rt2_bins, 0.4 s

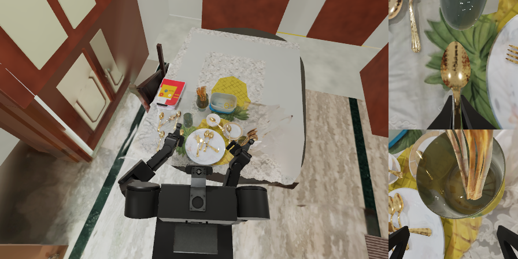R 373 -239 119, 60 -3 -80, -52 -78 -36, 99. L 467 124 58, 55 -15 -82, -28 -96 -2, 9. Camera -132 13 1248, 49 1 -87, 4 -100 1

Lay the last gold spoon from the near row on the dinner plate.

0 128 128 128 128 128 128 2 127 118 128 126 128 125 255
